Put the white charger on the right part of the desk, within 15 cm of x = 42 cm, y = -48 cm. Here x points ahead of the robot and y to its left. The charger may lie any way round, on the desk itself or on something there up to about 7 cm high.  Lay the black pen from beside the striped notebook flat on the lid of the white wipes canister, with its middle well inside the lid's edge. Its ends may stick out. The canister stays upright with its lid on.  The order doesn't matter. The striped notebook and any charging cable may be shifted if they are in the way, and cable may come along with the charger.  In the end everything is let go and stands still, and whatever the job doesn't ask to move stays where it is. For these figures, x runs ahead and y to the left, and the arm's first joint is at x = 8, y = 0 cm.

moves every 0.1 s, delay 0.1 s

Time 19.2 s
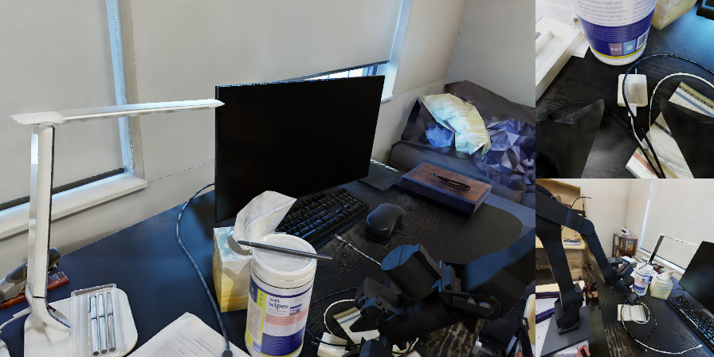C527 R546640365443578525539499592065

R496506504502500504500
R498503502
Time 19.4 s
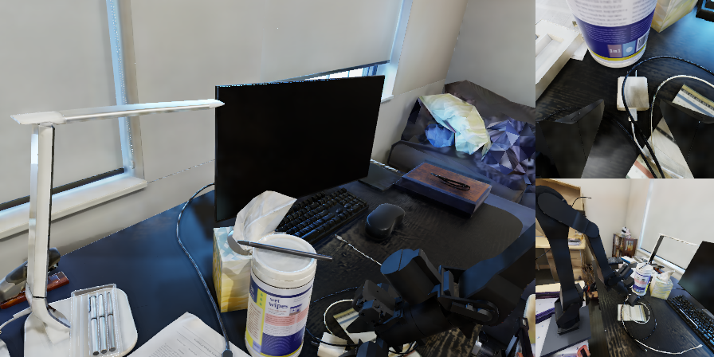C527 R545642366440576526539500592065

R498503501
R497505501
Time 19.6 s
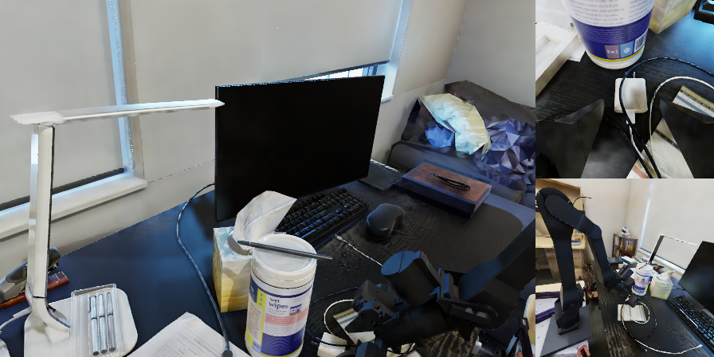C527 R544643367439575527540499592065

R496504502
R496503502
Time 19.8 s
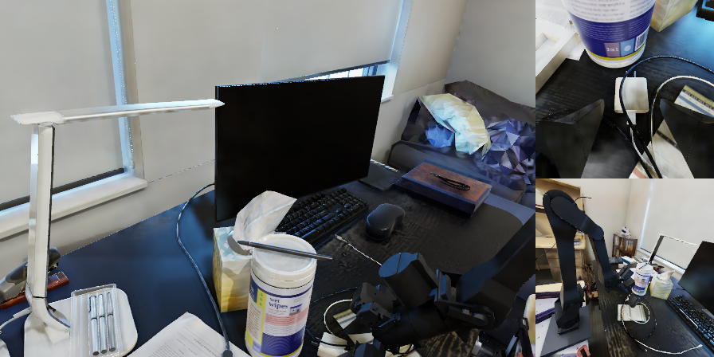C527 R544644367439575527540499592065

R496503501500500501500
R497503501
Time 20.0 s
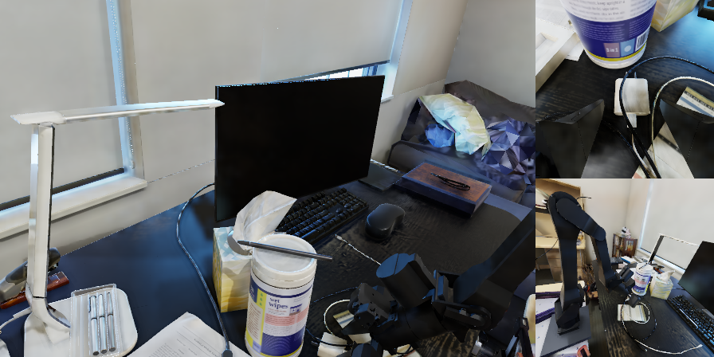C527 R543645367439575527539499592065

R497503502
R497504501
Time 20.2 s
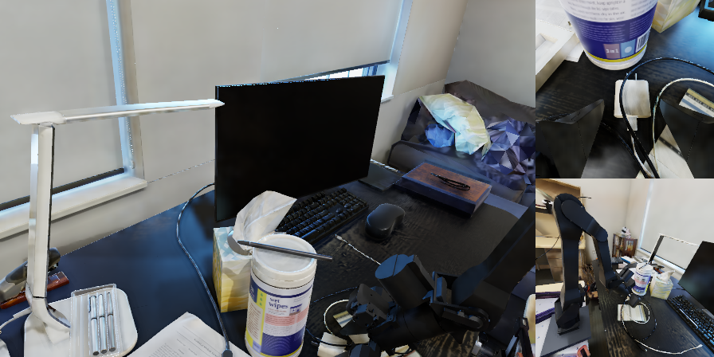C527 R542645368438574527539499592065

R497504501
R497503502
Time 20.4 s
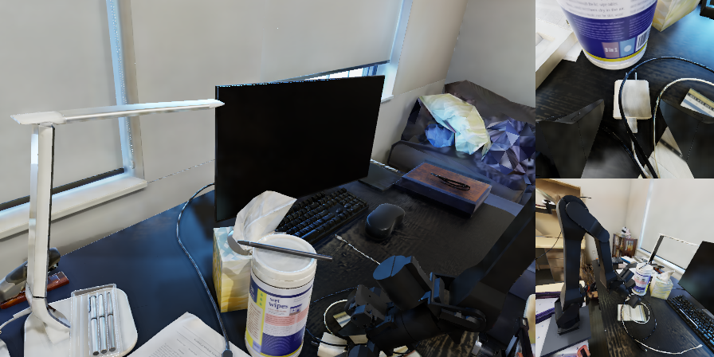C527 R542646368439574527540500592065

R497503502
R497503501
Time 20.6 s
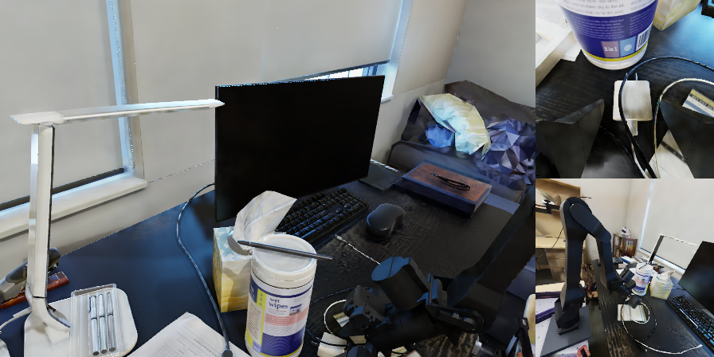C527 R541647368439574527539500592065

R497503501
R497502501
